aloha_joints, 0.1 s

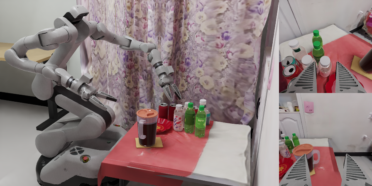R joints -127 3 8 -163 5 -17 5, 340 -257 297, 93 0 -37, 0 -100 0, 119. L joints 21 64 37 -114 -71 49 5, 601 165 211, 58 -40 -71, -56 -83 1, 63. Camera 1035 -1660 930, -33 88 -34, 94 35 0
[0.374, 1.114, 0.644, -1.997, -1.234, 0.862, 0.086, 0.53, -2.220, 0.053, 0.135, -2.839, 0.092, -0.305, 0.088, 0.99]

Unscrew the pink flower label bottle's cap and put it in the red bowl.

[0.372, 1.112, 0.645, -1.994, -1.229, 0.863, 0.083, 0.54, -2.220, 0.053, 0.135, -2.839, 0.092, -0.305, 0.088, 0.99]
